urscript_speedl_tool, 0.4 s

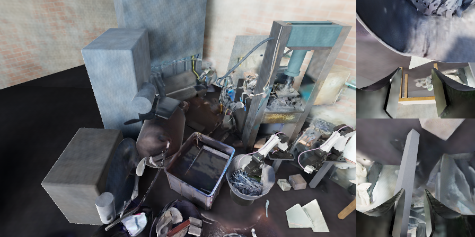R 1242 1453 1116, 17 99 1, -56 8 83, 28. L 666 1387 961, 15 99 -3, 40 -3 92, 47. Camera 1836, 0 62 79, 100 0 0

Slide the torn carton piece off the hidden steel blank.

speedl(in_tool([0.074, -0.171, 0.233, 0.08, 0.08, -1.16]), a=5) # right
rq_move(255) # right
speedl(in_tool([-0.256, -0.104, 0.075, -0.16, 0.06, -0.88]), a=5) # left
rq_move(103) # left
